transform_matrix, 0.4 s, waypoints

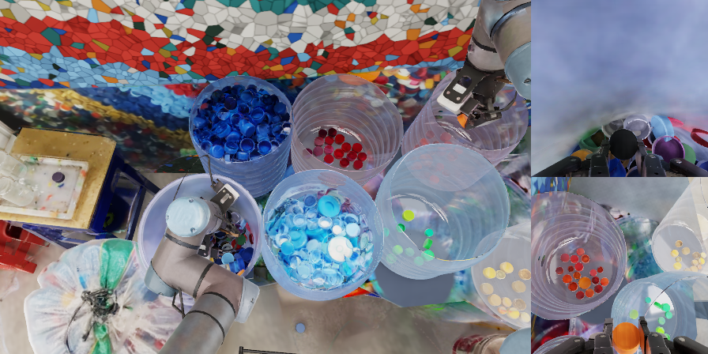R 583 -462 383, -18 -22 -96, -98 11 15, 28. L 577 95 81, 22 -16 -96, -83 -55 -10, 29. Camera 299 41 1005, 37 -9 -92, -23 -97 0
right matrix: -0.073 -0.982 -0.175 0.583 -0.969 0.112 -0.222 -0.462 0.238 0.153 -0.959 0.383; gripper: 0.028
left matrix: 0.516 -0.828 0.219 0.577 -0.818 -0.552 -0.158 0.095 0.252 -0.098 -0.963 0.081; gripper: 0.029

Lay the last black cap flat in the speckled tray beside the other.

right matrix: -0.136 -0.981 -0.136 0.597 -0.874 0.183 -0.451 -0.548 0.467 0.058 -0.882 0.364; gripper: 0.000
left matrix: 0.853 -0.491 0.178 0.568 -0.475 -0.871 -0.125 0.125 0.216 0.023 -0.976 0.164; gripper: 0.000
